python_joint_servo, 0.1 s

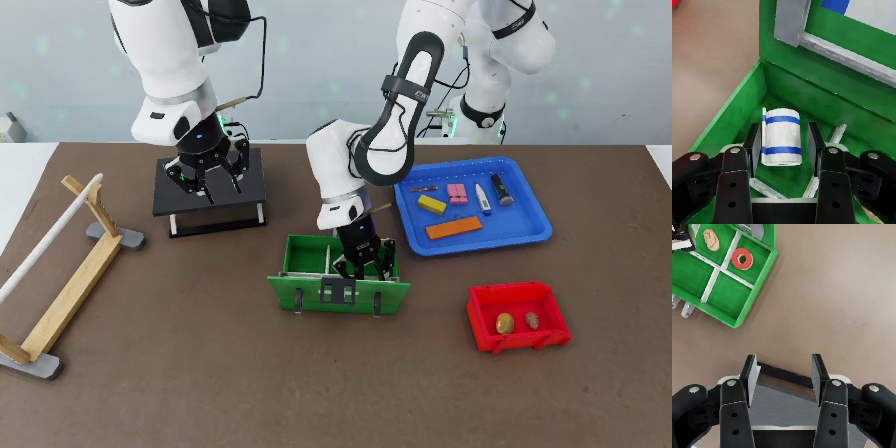R joints 6 -7 12 -116 6 117 -8, 521 -210 253, 8 13 -99, 43 -90 -8, 46. L joints -58 28 15 -109 56 141 -112, 593 68 29, 60 30 -74, 45 -90 -1, 39. Camera 1034 -25 847, -60 1 -80, 1 100 1
right.servo_j([0.096, -0.121, 0.206, -2.021, 0.109, 2.043, -0.145])
right.gripper.move(0.046)
left.servo_j([-1.016, 0.486, 0.263, -1.909, 0.984, 2.457, -1.954])
left.gripper.move(0.039)

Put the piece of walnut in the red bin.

right.servo_j([0.083, -0.180, 0.164, -2.037, 0.161, 1.986, -0.232])
right.gripper.move(0.047)
left.servo_j([-1.008, 0.430, 0.247, -1.906, 0.941, 2.412, -1.887])
left.gripper.move(0.040)
